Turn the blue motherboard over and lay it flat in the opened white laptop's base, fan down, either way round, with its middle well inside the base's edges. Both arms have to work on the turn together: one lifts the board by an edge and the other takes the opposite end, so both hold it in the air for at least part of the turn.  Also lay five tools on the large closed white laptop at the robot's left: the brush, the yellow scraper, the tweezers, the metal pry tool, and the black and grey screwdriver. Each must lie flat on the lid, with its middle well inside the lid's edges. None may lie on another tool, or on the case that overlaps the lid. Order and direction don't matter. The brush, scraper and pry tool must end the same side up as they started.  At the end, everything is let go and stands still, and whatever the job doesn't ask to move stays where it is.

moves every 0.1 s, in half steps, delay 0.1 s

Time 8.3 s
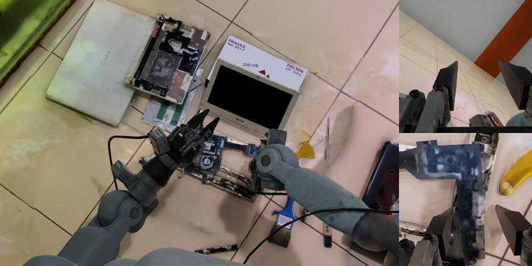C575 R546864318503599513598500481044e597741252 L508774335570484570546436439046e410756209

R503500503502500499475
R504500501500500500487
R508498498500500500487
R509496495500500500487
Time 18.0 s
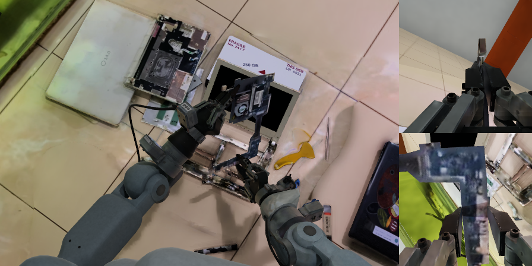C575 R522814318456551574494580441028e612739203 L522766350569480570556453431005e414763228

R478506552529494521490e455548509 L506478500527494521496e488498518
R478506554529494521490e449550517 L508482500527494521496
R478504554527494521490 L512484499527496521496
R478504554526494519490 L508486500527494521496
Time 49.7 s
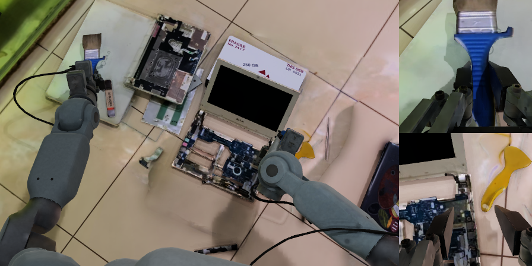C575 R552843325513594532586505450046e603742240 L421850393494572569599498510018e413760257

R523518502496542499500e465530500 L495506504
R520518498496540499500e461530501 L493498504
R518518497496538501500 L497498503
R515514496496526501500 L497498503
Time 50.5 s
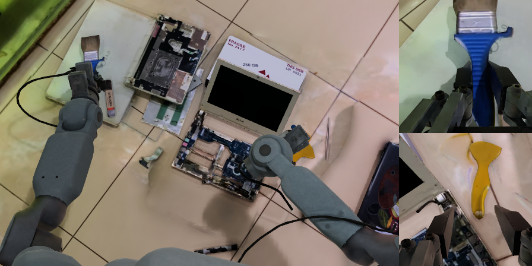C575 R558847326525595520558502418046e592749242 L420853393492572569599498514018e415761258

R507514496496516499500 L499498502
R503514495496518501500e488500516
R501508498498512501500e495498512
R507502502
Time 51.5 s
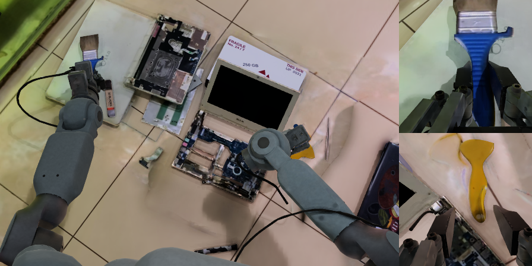C575 R559851326527595515545501411044e589751245 L420853394491572569599498515018e416761259

R509566489 L498532492
R509552493 L499512498
R509540493 L502506501
R505526496 L502502499500502500515
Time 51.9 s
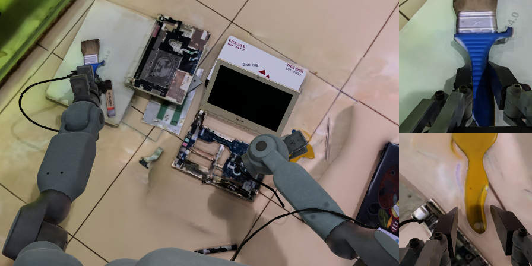C575 R561863325528595514545500411037e584753245 L419860393491572568599499515018e418761262

R503518495 L502500499500502500515
R501512496 L502488499500502500513
R499510496 L502478499
R497508497501500502473 L501470496499506502500
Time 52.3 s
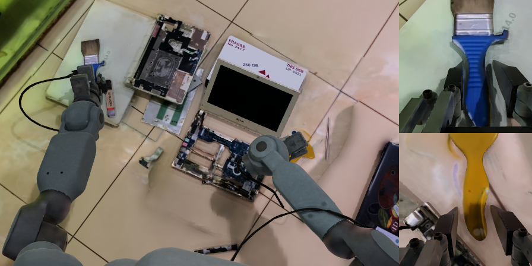C575 R561866325528595514545500411037e583754245 L420858393492572569599498514032e417761261

R499508496501500502473 L506470492499512502500
R499506496500500500481 L514468483501518502500
R499506496500500500486 L526468476498522501500
R499490496500500500486 L531472470499522502523
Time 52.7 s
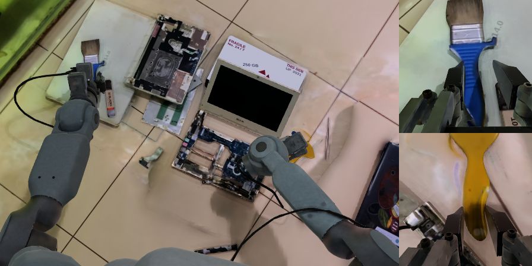C575 R561866326528595514545500411024e583754245 L422852391497573569600499505032e412760257

R500474494500500500486 L533470472501522502523
R502456491500488500490 L536478467499524502517
R502450491502476501490 L532478468499524502505
R499448490502466501490 L534478467499524502500
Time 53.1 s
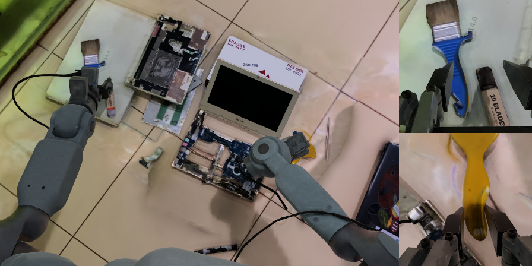C575 R562861324527595516550500413024e587752243 L428847386506573568600500490054e405758252

R492450488502462501490 L536482465499522502500
R489452491505460503490 L536484465499522502500
R490456493505458503490 L538484464498524501500
R487460491504458501490 L534484465497524503500e457472496
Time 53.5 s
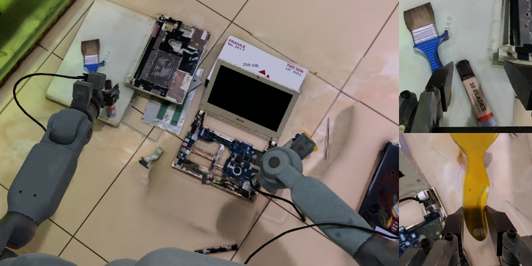C575 R562851322522595524571502429024e599746238 L435843380516573566597501475055e398754249

R483462492504460501490 L533484463497522503500e460472499
R481466491502460501490 L539484462499522502500
R483468492502460501490 L539488462498522501500
R482468495504460501490 L537488462498524501500
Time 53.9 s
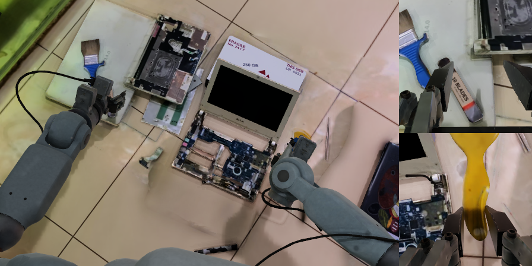C575 R560845320515594530586503449024e607741235 L441840375523574563593502463055e392750249

R479470493504460501490 L533486463499524502500
R475474493502460501490e525478485 L535488463499522502500
R475476493502460501490e521478488 L539488462499522502500
R475478493502462501490 L537488462497522503500e470470513
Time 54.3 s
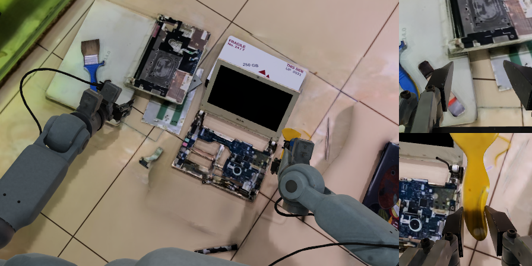C575 R556839319504593536598504480024e613734233 L449836368533575557585502448055e387745249

R475480493502460501490 L535488461497522503500e470468517
R472482496502460501490 L538486464499524502500
R474484495502460501490 L540486464498524501500
R472486496502460501490 L538486466498522501500
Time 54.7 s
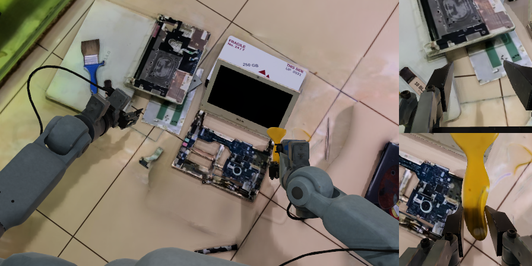C575 R552836318494593537600505505024e617730233 L455834361539576551578502437055e382741251

R474488495502462499490e515462529 L534486467501522502500
R470492496502462499490e513458538 L536488465501522502500
R470492498502460499490 L535488463499522502500
R474496497502460499490 L538486464499524502500
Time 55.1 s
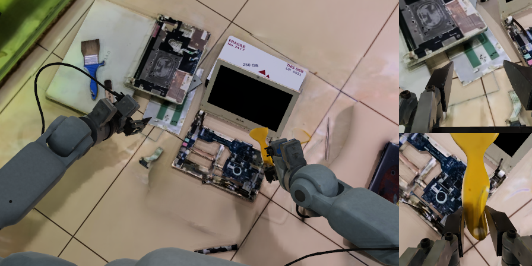C575 R545833318482592536593504536024e619722238 L463832354547577544566503425055e380737253

R473496499502460499490 L536486465499524502500
R473498499502462499490e500464544 L536488465499522502500
R471500500502462501490e496460551 L536490465498522501500
R473502501504460499490 L536490465498522501500e492482523
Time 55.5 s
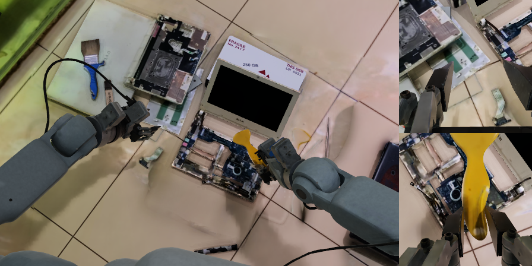C575 R538832317472591531579504561024e619717245 L470829348552578535553502416055e378735256

R475504501502462499490 L532490466499522502500e493482525
R471502502502462499490 L536488465499522502500
R474504503502462499490 L537488462499522502500
R471506502502462499490e476474555 L535490463499522502500
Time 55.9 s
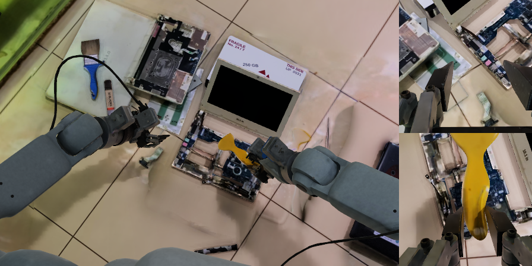C575 R532833317464590523558502581024e617712254 L478827341556578527540502409055e378733260

R472508504502462499490e472474556 L533490463499522502500
R474508505504460499490 L534492465499522502500
R477510507504462499490 L534492465499522502500
R474512505502462499490 L536492465498522501500
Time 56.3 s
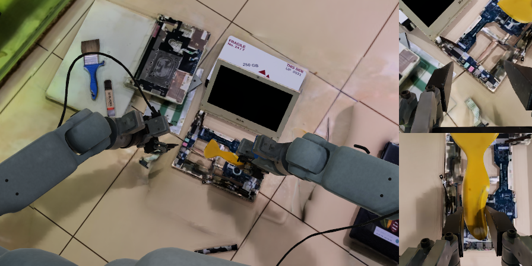C575 R525834318458590514533500594024e611708264 L484825335558579517526502403055e379732263

R473514506502462499490 L537492462498522501500
R476516509504462499490 L537492462498522501500
R481516507502466499490 L536492465498520501500
R490512507502478499490 L524496476501514502500
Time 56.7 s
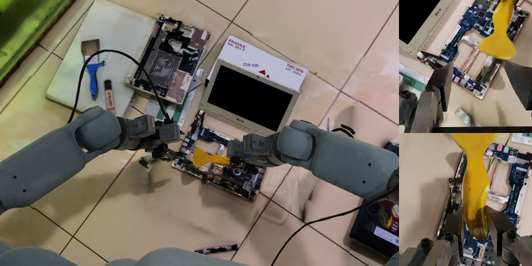C575 R519836318456589505509498600024e605707272 L490824329560580509513501401055e380733266

R498510507501488498490 L519498480501510502500
R501508502499490498490 L517500479498510501500
R496506501500492500490e492510502 L517500480498510501500
R499506504500494500490e496510499 L513500486498508501500
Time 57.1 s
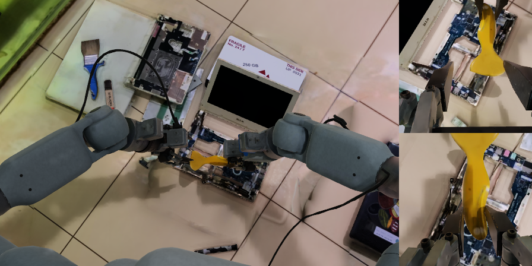C575 R517838319456590500496498600024e600708276 L495823325560580504505501400055e382733269

R496504499499496502490 L509502487499508502500
L507506488501508502500
L509506487500508500500
R499502496 L506508486498506501500
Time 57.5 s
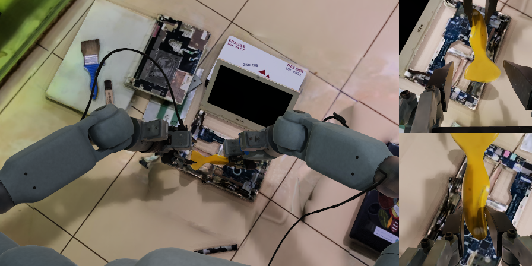C575 R517838320456590499493497600024e599709276 L498822323560580500499501400055e384734270

R499502496 L502506493
L498504494e500494508
L497504497
L495504497
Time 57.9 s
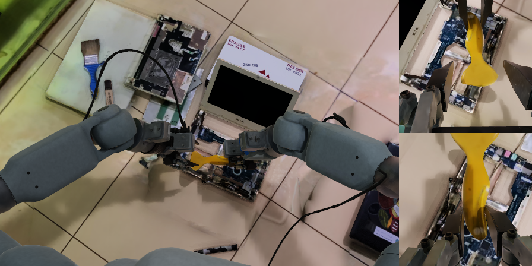C575 R517839320455590499493497600024e599709276 L499823321560580498497500400055e384734271

L498502499
L497502497
L495502497
L495502497
L497502497
L497502497
L497502497
L497502497
L497502497
L513528494
L529552494501500498500
L525544493
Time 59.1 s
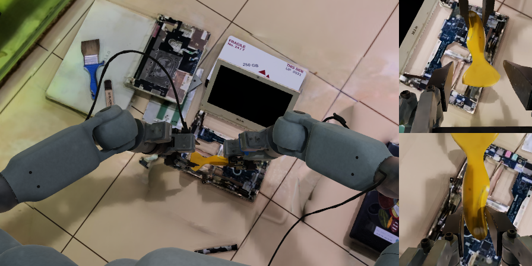C575 R517839320455589499493498600024e599709276 L501826321560580499497501400055e386735272

L519548493499498498500
L528556496501498496500
L524546489
L510532493
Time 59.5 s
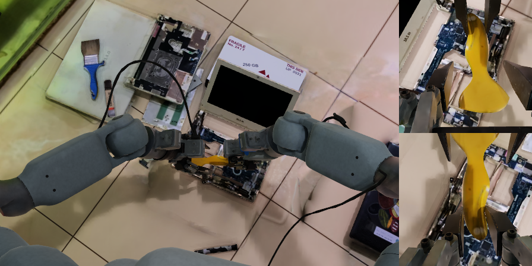C575 R517839320455589499493498600024e599709276 L507835320563578500497502400055e391741271

L513524502
L513516501500500500460
L502506501500500500460
L499500504502500499466
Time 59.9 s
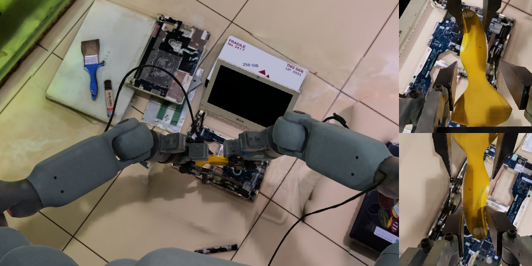C575 R517839320455589499493498600024e599709276 L509839319562578499497501400046e394743271

R501500504 L499500498500500500485
L499502498500500500486
L501502498500500500486
R501498502501500498522
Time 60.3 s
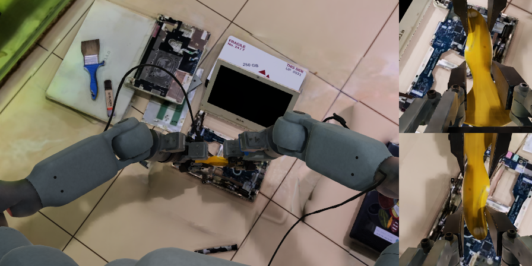C575 R517839319455589499493498600024e600709276 L508839320562578500498502400027e394743271

R502496501501500498522
R508482500500498500518 L494494495
R513470496498498501505 L488486495
R527476501501510502500 L465484514500490500490
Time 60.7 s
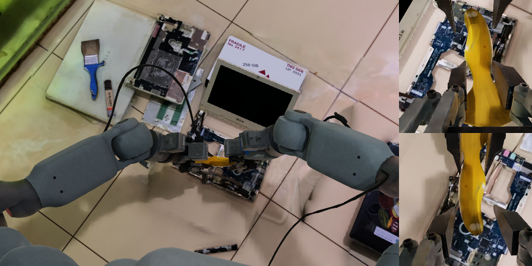C575 R519837320456590500493497600045e601708275 L508838320562578500498502400027e393743271

R534488503501522504500 L449486531501478498490
R541500499502528506500 L437494541502472499490
R537502498504528505500 L438498539500472500490
R532504497501524504500 L445498534499474498490
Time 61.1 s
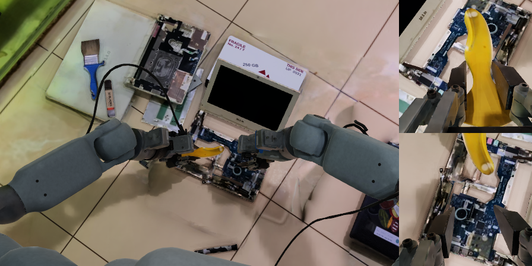C575 R527835322455589509509495599045e608706269 L498836326562578510513502401027e387740266

R530502497502524506517 L443500535501474498490
R534504503504528505517e531518449 L440500538502472499490
R535506498501526504513e528518452 L443500535500474500490
R529506498502524506500 L443500535500474500490e488498466
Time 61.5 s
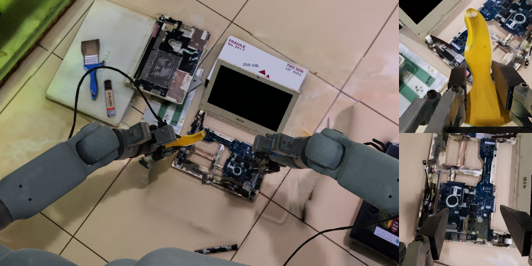C575 R536836324456588520528493596060e614708260 L487836334560577522532503405027e382738261

R535504505502526508500 L438502539502472499490e490500463
R535506500502526506500 L443502535501474498490
R534506501504526505500 L442504536499474498490
R532506501502526506500 L435506542500472500490
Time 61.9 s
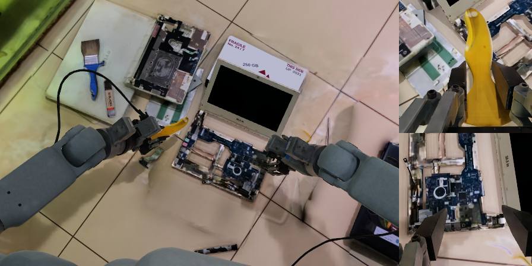C575 R544837325458586530546492588062e619710252 L476836342556576533549502413027e380737255

R533508499502524506500 L438506537502474499490
R534506503504526505500 L437506535502474499490
R536506502504528505500 L434506538500472500490
R532506501502524506500 L438506539500474500490
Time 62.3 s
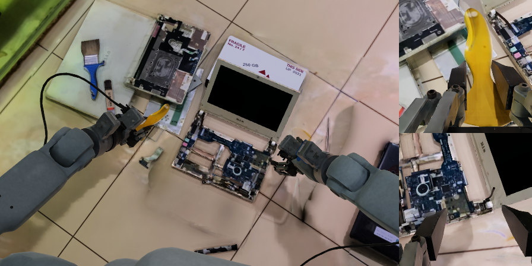C575 R551838327462584539560491579062e621712246 L466836348550575543562503422027e379737252

R530506504502524506500 L442506537500474500490
R537508506504528505500e506520463 L440508536499472498490
R536508502503526503500e504520463 L442508536501474498490
R535510500502526506500 L440510536502472499490
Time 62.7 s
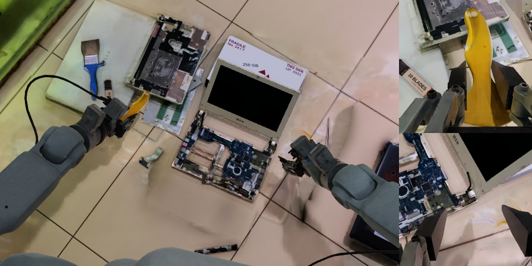C575 R559839328468582547575491566062e623714240 L454837356542575552576502435027e379738249

R535506507504526505500 L438510537500470500490
R537510504503524503500 L443508533500474500490
R537510504504526505500 L440508536499474498490
R537510506504528505500 L438512537499472498490e524526489
